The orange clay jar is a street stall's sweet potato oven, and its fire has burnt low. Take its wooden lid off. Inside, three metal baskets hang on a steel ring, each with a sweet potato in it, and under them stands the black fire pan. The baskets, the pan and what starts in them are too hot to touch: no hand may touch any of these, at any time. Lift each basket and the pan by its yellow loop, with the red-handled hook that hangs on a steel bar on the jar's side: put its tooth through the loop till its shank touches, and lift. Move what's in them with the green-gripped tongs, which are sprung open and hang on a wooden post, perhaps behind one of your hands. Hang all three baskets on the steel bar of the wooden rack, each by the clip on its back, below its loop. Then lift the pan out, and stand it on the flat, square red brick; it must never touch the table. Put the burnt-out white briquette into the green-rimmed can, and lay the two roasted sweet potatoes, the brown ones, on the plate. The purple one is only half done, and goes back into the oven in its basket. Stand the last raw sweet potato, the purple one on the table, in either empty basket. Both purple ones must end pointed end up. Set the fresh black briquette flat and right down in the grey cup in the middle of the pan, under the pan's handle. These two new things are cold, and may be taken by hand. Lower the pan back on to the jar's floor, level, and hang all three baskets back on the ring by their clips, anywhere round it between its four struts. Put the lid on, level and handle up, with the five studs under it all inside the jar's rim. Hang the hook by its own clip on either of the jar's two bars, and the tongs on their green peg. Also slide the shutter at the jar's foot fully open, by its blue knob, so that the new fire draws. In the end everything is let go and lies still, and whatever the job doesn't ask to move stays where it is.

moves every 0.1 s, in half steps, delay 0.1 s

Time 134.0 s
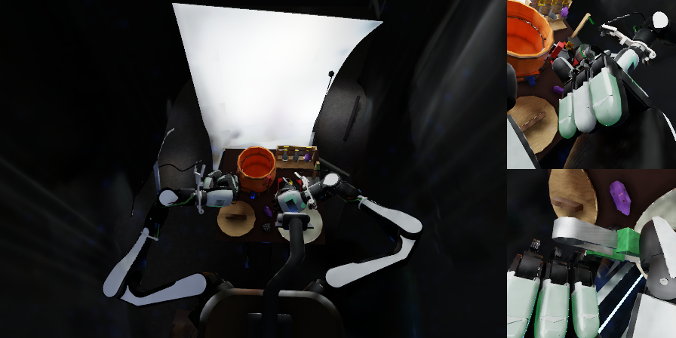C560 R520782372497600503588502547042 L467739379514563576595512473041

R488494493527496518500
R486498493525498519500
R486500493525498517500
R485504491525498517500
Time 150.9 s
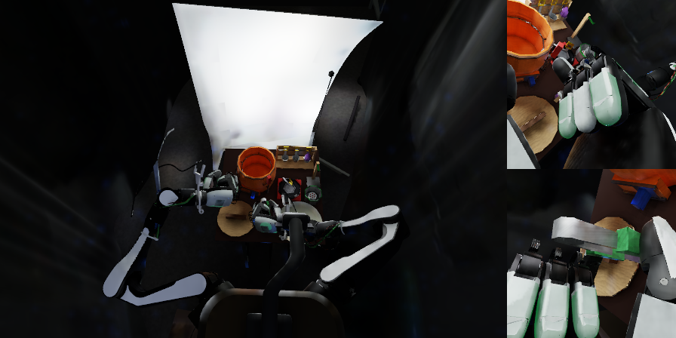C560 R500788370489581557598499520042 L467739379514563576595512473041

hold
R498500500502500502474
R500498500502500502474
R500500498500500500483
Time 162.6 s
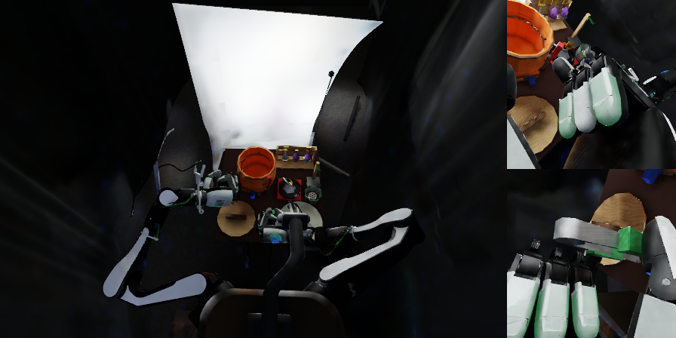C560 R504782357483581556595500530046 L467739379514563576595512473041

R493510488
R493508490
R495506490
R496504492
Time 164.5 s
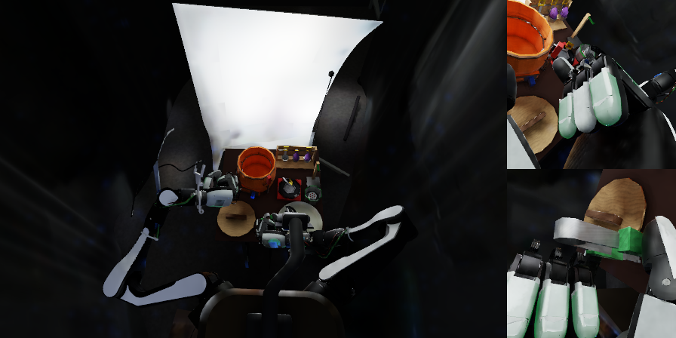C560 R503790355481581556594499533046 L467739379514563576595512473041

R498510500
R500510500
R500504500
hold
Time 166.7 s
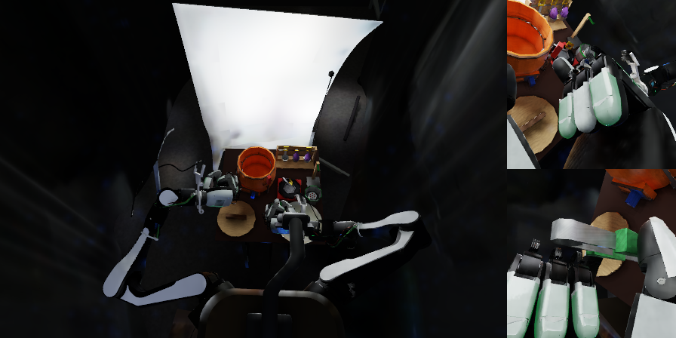C560 R515779369485580558597500524039 L467739379514563576595512473041

R552496565502508500490
R550500563504506498490
R545504557504506498490
R537506548
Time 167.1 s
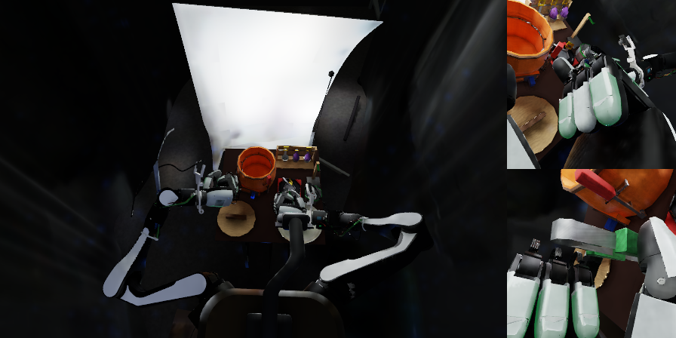C560 R524779380489580558598500519039 L467739379514563576595512473041

R528508538500502500490
R518506531
R513504525500502502490
R509502519
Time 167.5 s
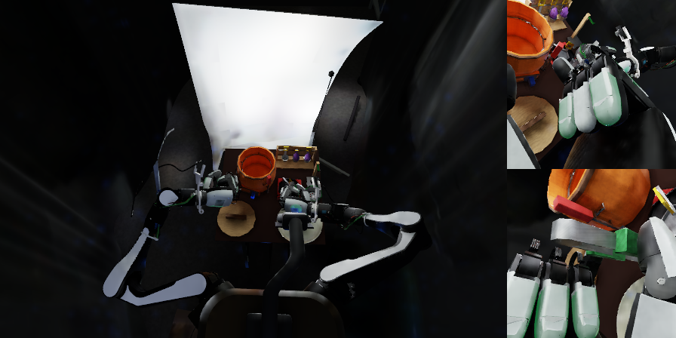C560 R529781387490581558598499518039 L467739379514563576595512473041

R507504514
R507504512
R507504510
R507504510500500498490
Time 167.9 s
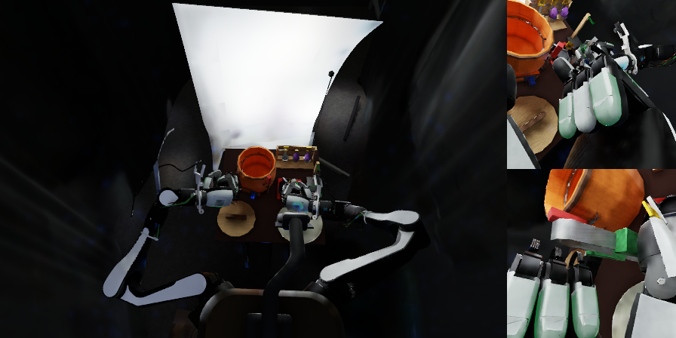C560 R531782390490581558599500517039 L467739379514563576595512473041

R504502508
R502500506
R500498504
R500500504
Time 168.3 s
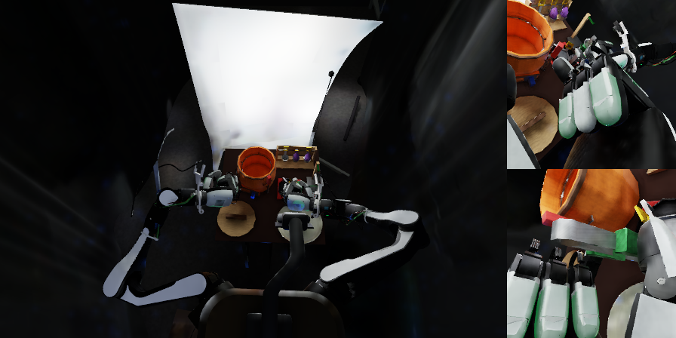C560 R532782391491581558599499517039 L467739379514563576595512473041

hold
hold
R496498498
R496498498
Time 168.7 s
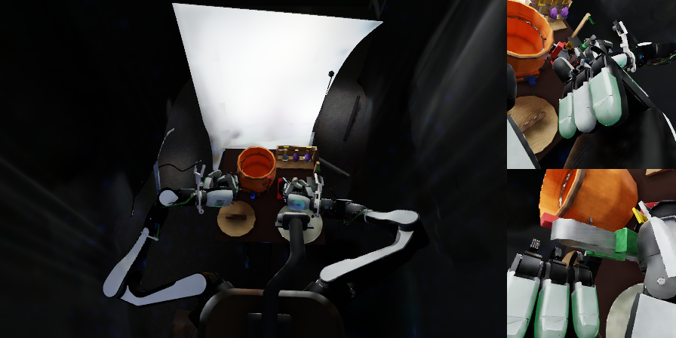C560 R532782391491581558599499517039 L467739379514563576595512473041

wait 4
R498508508500502502490
R499518516500504502490
R495518522
R493512524
R495504518
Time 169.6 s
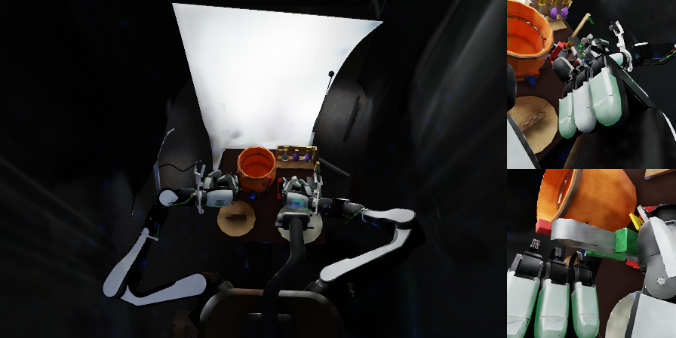C560 R531785394491581558599500515039 L467739379514563576595512473041

R497500518
R497502518
R497500518
R499500512
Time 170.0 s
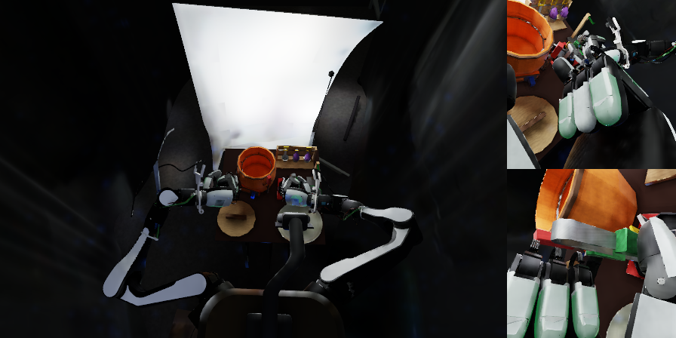C560 R531785398490581558599500515039 L467739379514563576595512473042

R499500512
R499502514
R499502512
R498502508
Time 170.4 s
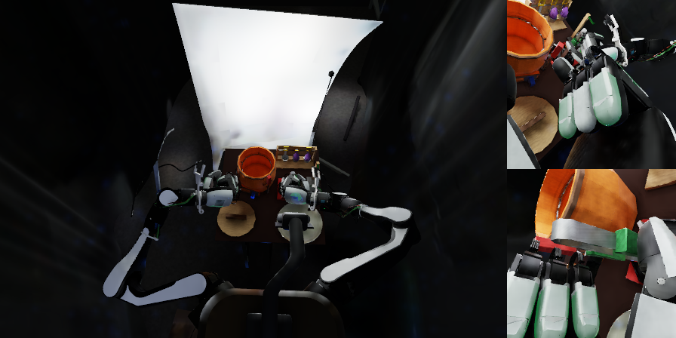C560 R530785400491581558599500515039 L467739379514563576595512473042

R498500506
R500500506
R502500506
R502502504
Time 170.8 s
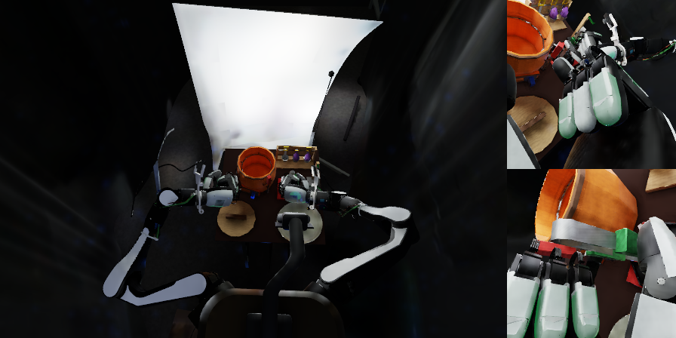C560 R530784401490581558599500516039 L467739379514563576595512473042

hold
hold
hold
R500502502500504498490
R500506500
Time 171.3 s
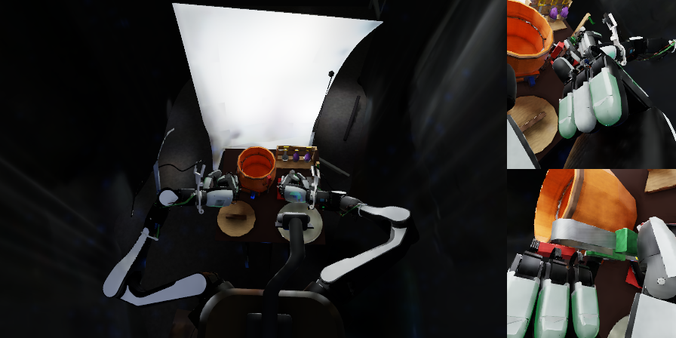C560 R530785401491581558599500515039 L467739379514563576595512473042

R500508500
R500508500500502500490
R500510500
R500510500
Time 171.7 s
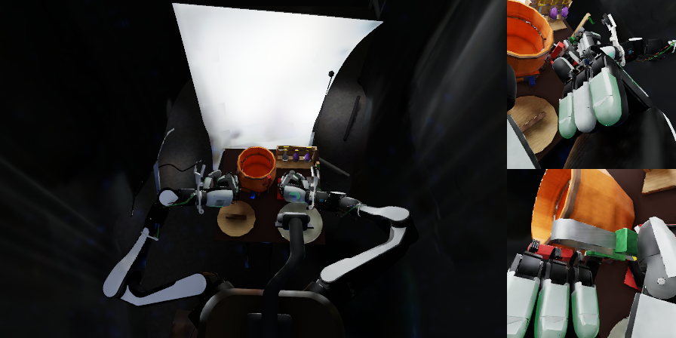C560 R530786401492581559599500513039 L467739379514563576595512473042

R500508498
hold
hold
hold
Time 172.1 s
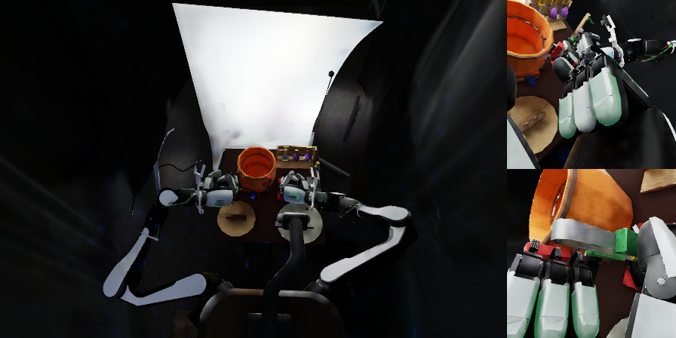C560 R530786401493581559599500513039 L467739379514563576595512473042

R500500500500500500514
R500500500500500500514
R500500500500500500511
R500502500498500500506
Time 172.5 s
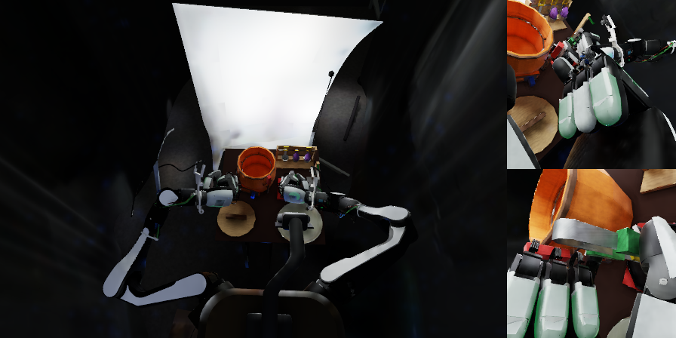C560 R530787401493581559599500513044 L467739379514563576595512473042

R500500500500500500505
hold
hold
hold
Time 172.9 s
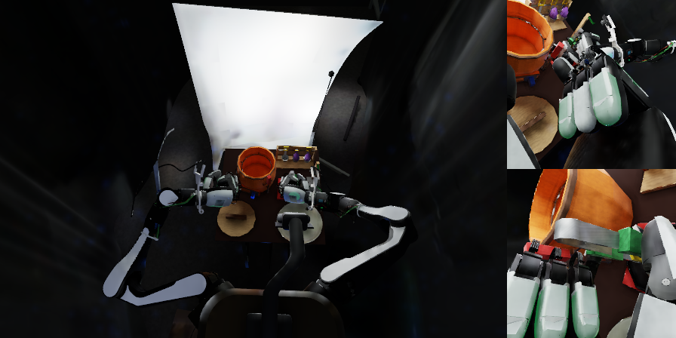C560 R530787401493581559599500513045 L467739379514563576595512473042

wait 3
R502478498
R504454496
R507420486
R515402479
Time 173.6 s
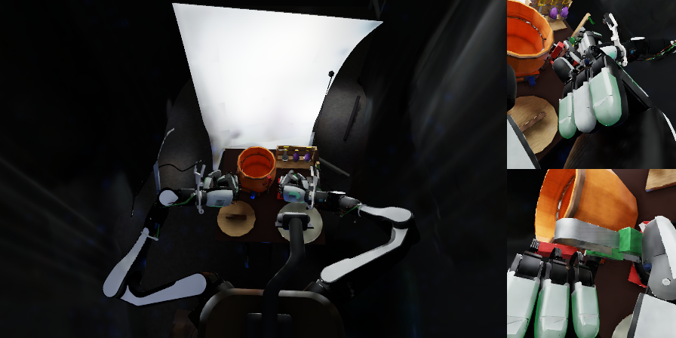C560 R529781399492582557599500514045 L467739379514563576595512473042

R539404484506506502500
R560412494506510506500
R581450509504516504500
R589478519504516500500
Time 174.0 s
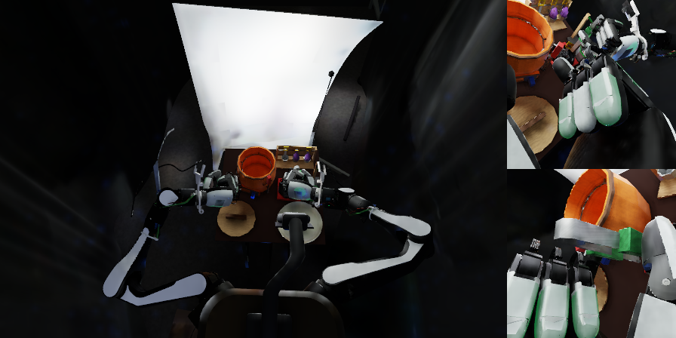C560 R536765397490580559599504511045 L467739379514563576595512473042

R589498519500516498500
R561500514500510498500
R549520511498508498500
R545538511496508496500
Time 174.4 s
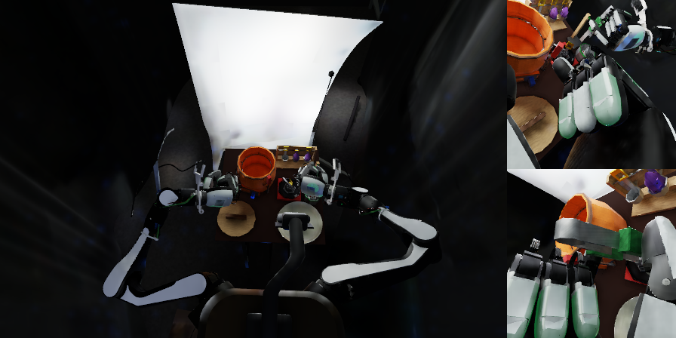C560 R549766400495580560600504503045 L467739379514563576595512473042

R541548508494506496500
R531536508496506498500
R520530507
R514526507500502498500
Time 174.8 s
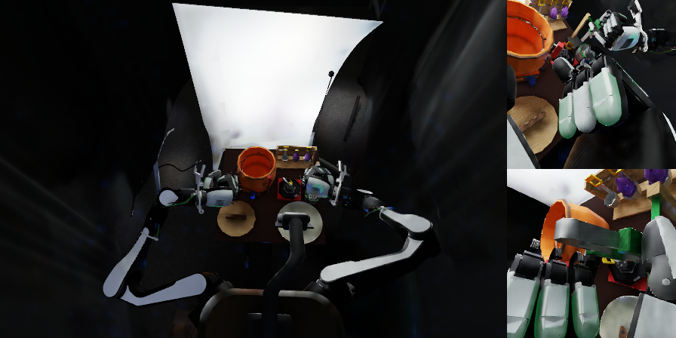C560 R555773401499582558600502499045 L467739379514563576595512473042

R512524507
R510520505498502498500
R506512504
R506510504
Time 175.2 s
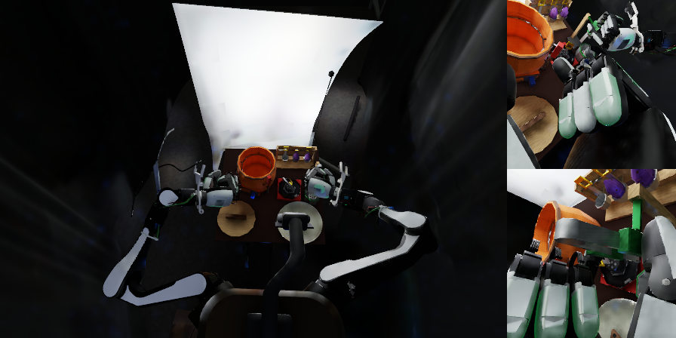C560 R557776402501582557600500498045 L467739379514563576595512473042

R508512506502502500500
R508510506
R504510504
R504506504
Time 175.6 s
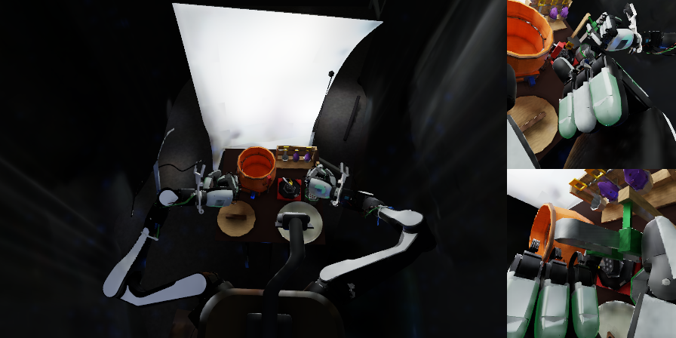C560 R558778403501582558600500497045 L467739379514563576595512473042

R504506504
R504504502
hold
hold
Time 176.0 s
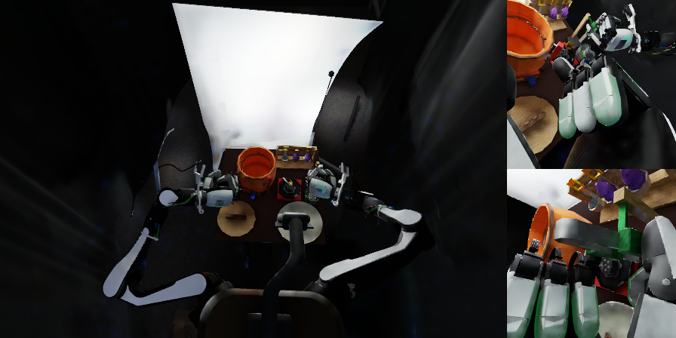C560 R559779403501582558600500497045 L467739379514563576595512473042

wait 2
R501512510
R501524518
R499530520
R497530518
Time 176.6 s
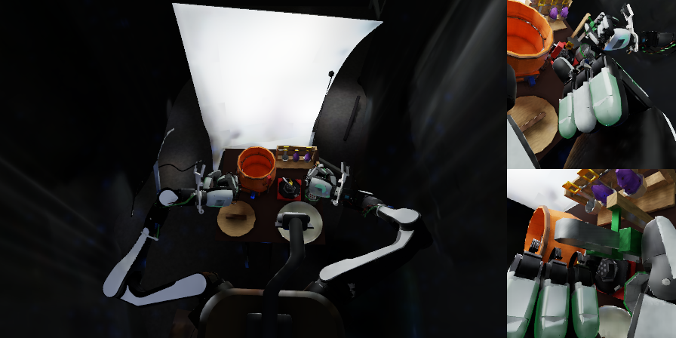C560 R560782406502581558600500497045 L467739379514563576595512473042

R495522514
R497520510
R496518506
R498516504
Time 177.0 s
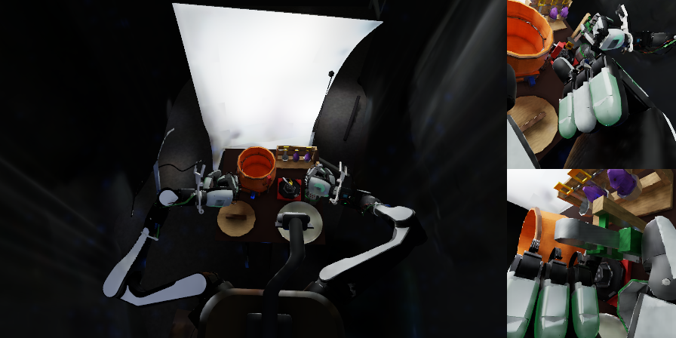C560 R560785408502581558600500497045 L467739379514563576595512473042

R498514502
R498514502
R498514500
R498512500
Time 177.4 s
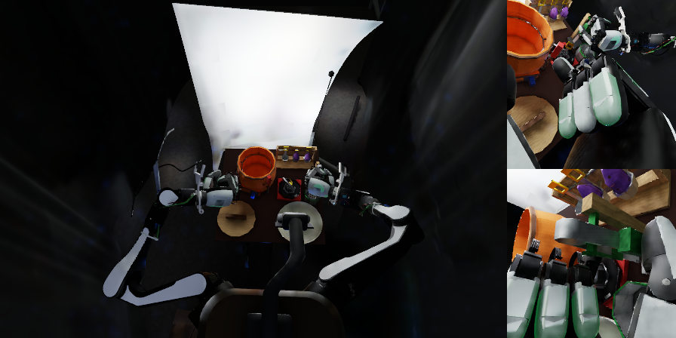C560 R560788409502581558600500497045 L467739379514563576595512473042

R498508500
R498504500
hold
hold
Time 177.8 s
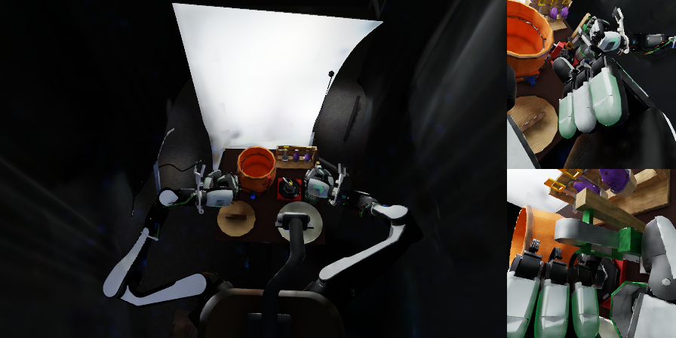C560 R559789409502582558600500497045 L467739379514563576595512473042

R500500500500500500528
R500500500502500498528
R500500500500500498520
R500502500498500500512
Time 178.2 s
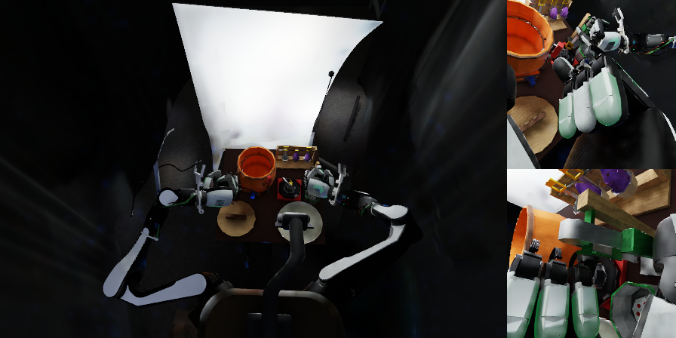C560 R559789409502581558600500497065 L467739379514563576595512473042

R502500500500500500508
R500500500500500500506
R500500500500500500505
R500500500500500500505
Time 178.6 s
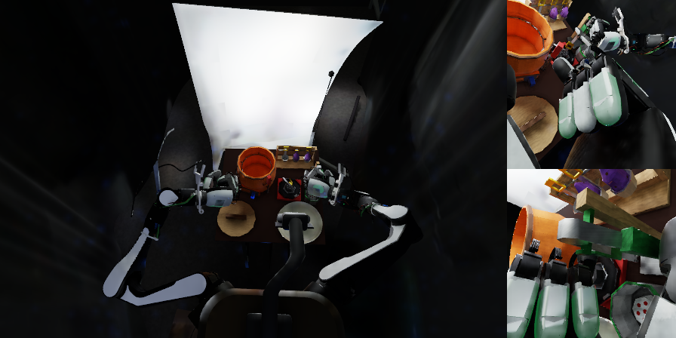C560 R559789409502581558600500497070 L467739379514563576595512473042

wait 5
R501496480 L526512506500490498500
R502490462 L553524513502482498500
R502492462 L550530507500486502500
R506482466500500500500 L558536505498484500500
R510474463 L565538512500478496500
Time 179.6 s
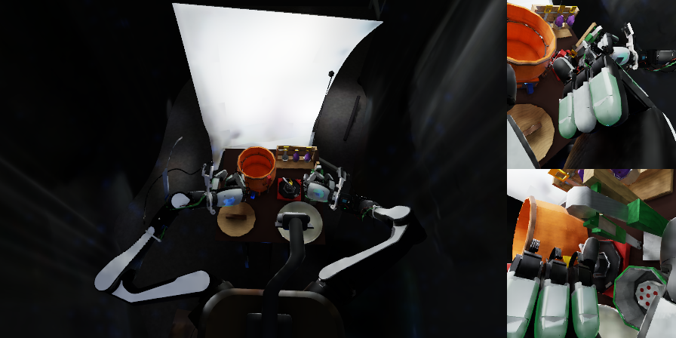C560 R559787403501581558600500497070 L474743383505562579598510486042

R510476469502500498500 L554536507500482498500
R514460471508494496500 L558538503500484498500
R518440471514490493500 L560538506502478496500
R520438473514492493500 L558540505498480496500
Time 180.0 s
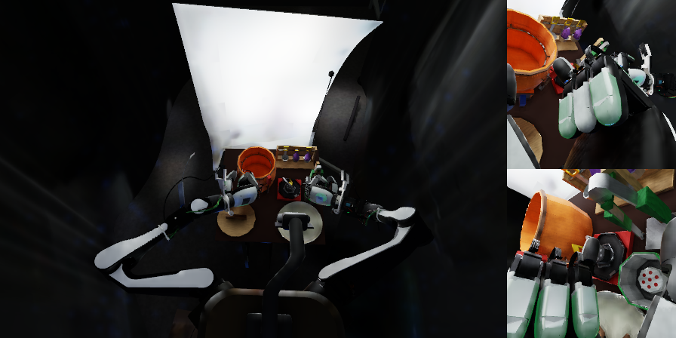C560 R560780397500578562600498501070 L482749386492560580600508504042

R525434477514492493500 L562540500498482498500
R525430475516492491500 L560536504500480498500
R527426476518492491500 L560538506500480496500
R525428477516492491500 L570544506498480498500
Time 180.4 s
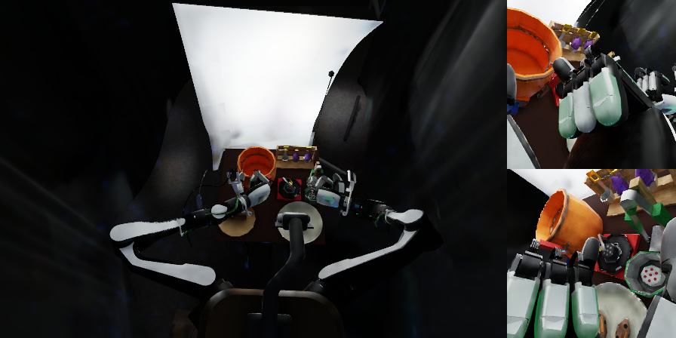C560 R563768392500572570600493507070 L490755389480560578598506520042

R525430477516492491500 L578550505496476500500
R521442481512492493500 L572546502494482500500
R515460487508496496500 L572540498496486500500
R512472491506498496500 L562536498496484500500
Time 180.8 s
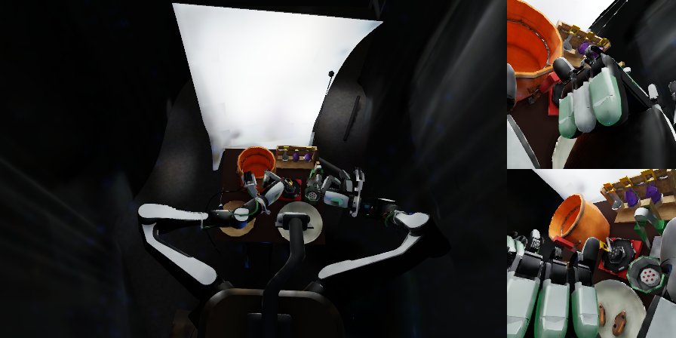C560 R567758388499566575599489511070 L500763391467561572593508536042

R508480492 L550534503496484502500
R506484494504498498500 L544526499498490502500
R504486496 L536520498498492502500
R504492496 L528518498498490502500
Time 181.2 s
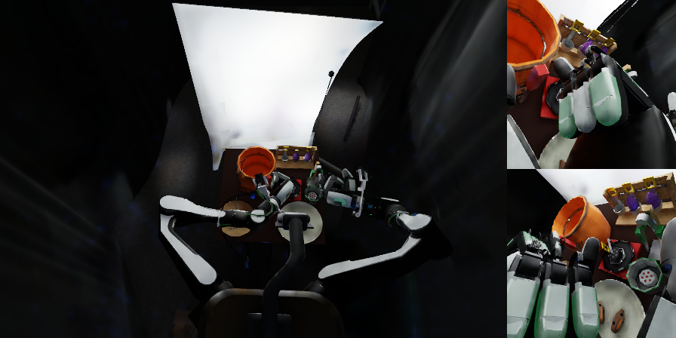C560 R567755387499564576598487512070 L505768392459561568589510545042

R502492498 L524516499498492502500
R502494498502498498500 L522514499498494500500
R502494498 L520514497498494500500
R502494498 L516512499500494502500
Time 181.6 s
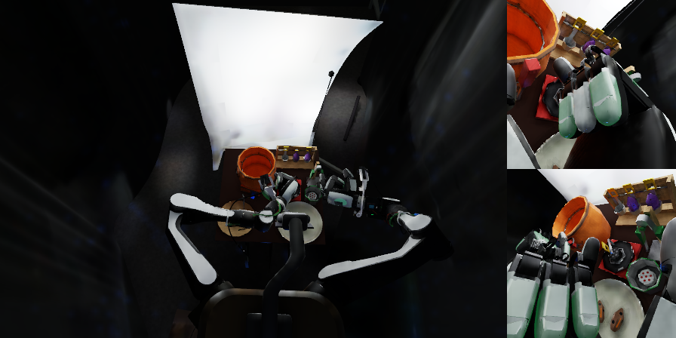C560 R568754387499564577598486513070 L508770393454561565586511550042

R502494498 L514510497500494502500
R502494498 L512508497
R500496498 L510506497
L508506498498498500500
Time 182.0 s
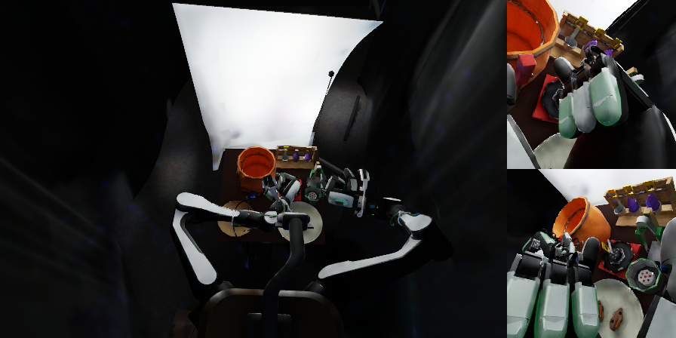C560 R568753387499564577598486513070 L510771393452561563584512553042

L504504498
hold
hold
hold
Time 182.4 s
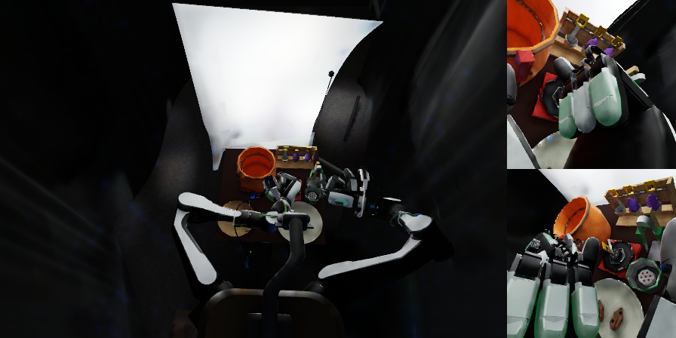C560 R568753386499564577598486513070 L510772392451561562584512553042

hold
L492510508
L487520517
L485522517
L483520515
L485516515
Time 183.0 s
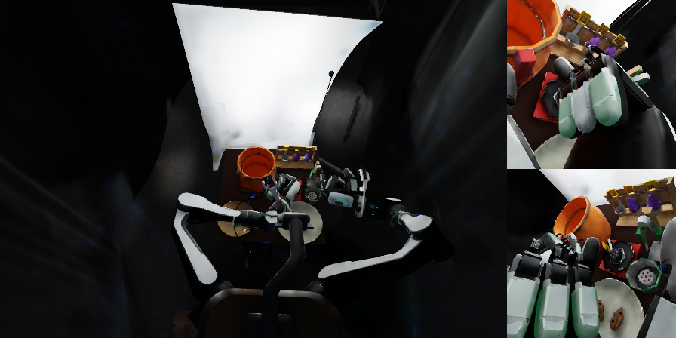C560 R568753386499564577598486513070 L509775394452561562584512553042

L487514513
L489512511
L490510509
L490510509
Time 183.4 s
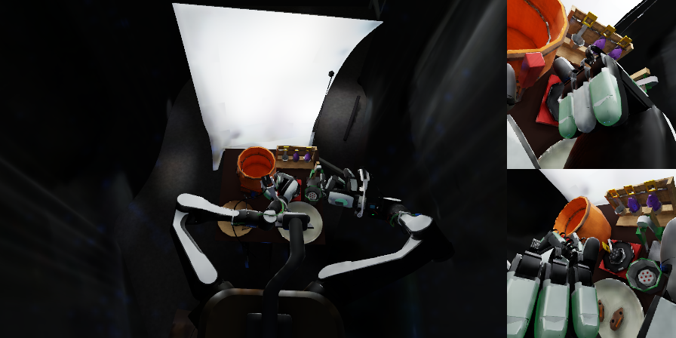C560 R568753386499564577598486513070 L508777396452561562584512553042

L492510508
L490510509502498500500
L494506504
L496504502
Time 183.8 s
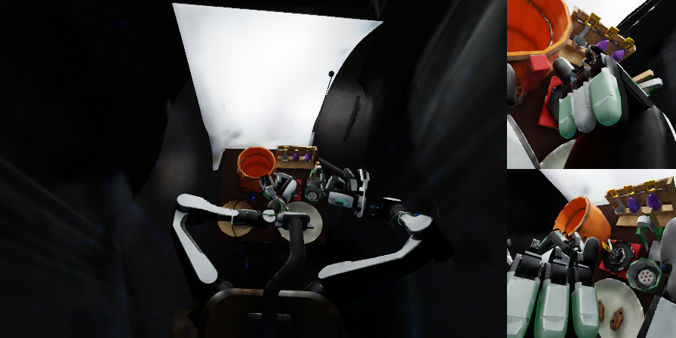C560 R568753386499564577598486513070 L507779397451561563584511554042

L498502500500500500460
L498500500500500500460
L498500500500500500472
L498500500500500500490
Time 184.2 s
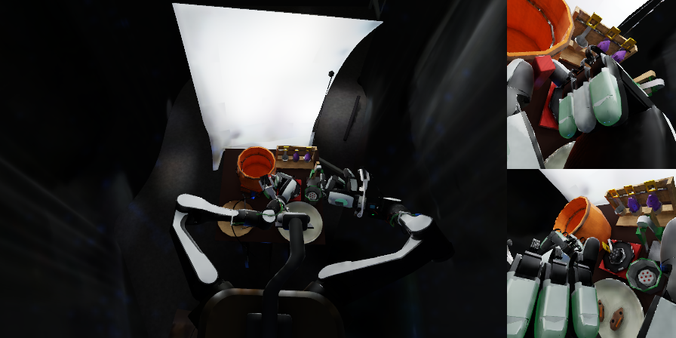C560 R568753386499564577598486513070 L507779397451561563584511554014

L498500500500500500490
L500500500500500500490
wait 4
L500482500
L500464500
L515448483
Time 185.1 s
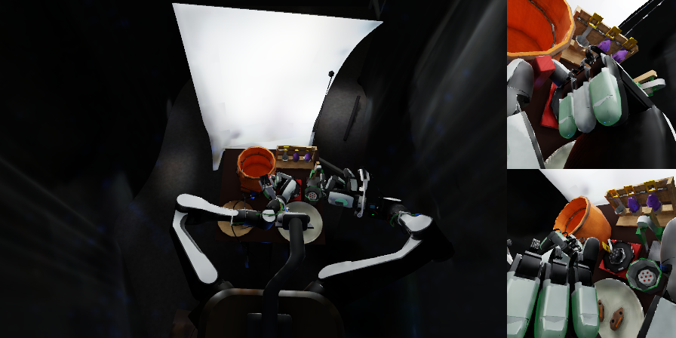C560 R568753386499564577598486513070 L506778397450562561583513554014

L532440466
L538448470504512498490
L539464480500522498490
L526480492500532498490
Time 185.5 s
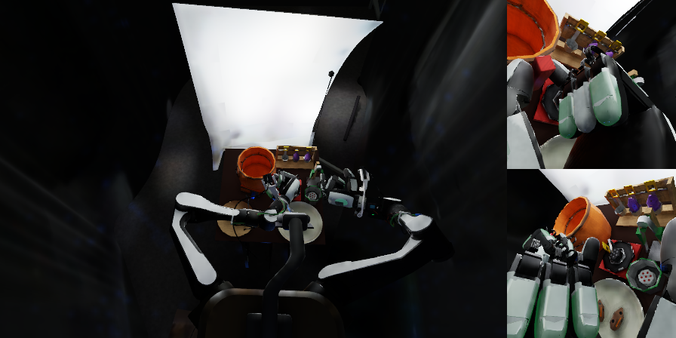C560 R568753386499564577598486513070 L512769392455561565587513548014

L512488501500536500490
L498492508500536502490
L492494508500536500490
L493492512500536498490
